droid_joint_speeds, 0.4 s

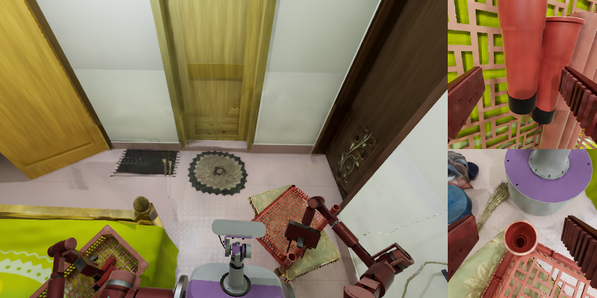R joints -14 42 42 -95 93 115 -118, 316 -334 233, -57 21 -80, 32 95 2, 67. L joints 63 51 -115 -85 -54 101 49, 194 738 114, 1 -29 -96, -49 -84 25, 62. Camera -83 31 1427, 69 4 -72, 7 -100 1

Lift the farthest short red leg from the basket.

[0.00, 0.00, 0.00, 0.00, 0.00, 0.00, 0.00, 0.27, 0.00, 0.01, 0.01, 0.01, 0.01, -0.01, 0.00, 0.46]
